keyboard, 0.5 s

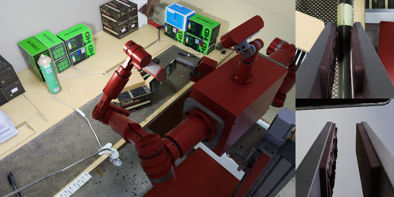R 151 754 977, -92 -31 26, 23 -93 -28, 12. L 42 750 856, 35 83 44, 73 5 -68, 8. Camera 977, 0 72 69, 100 0 0

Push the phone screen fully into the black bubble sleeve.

R> a5 f2 s4 x1 L> x8
